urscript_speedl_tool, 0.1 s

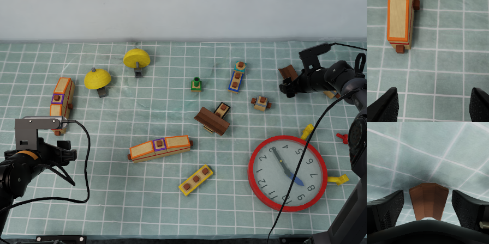R 329 832 489, -17 88 44, -94 -1 -35, 71. L -301 702 247, 0 82 57, 100 0 0, 54. Camera 852, 0 92 40, 100 0 0

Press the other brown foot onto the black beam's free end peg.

speedl(in_tool([0.000, 0.000, 0.000, 0.00, 0.00, 0.00]), a=5) # right
rq_move(69) # right
speedl(in_tool([0.000, 0.000, 0.000, 0.00, 0.00, 0.00]), a=5) # left
rq_move(113) # left
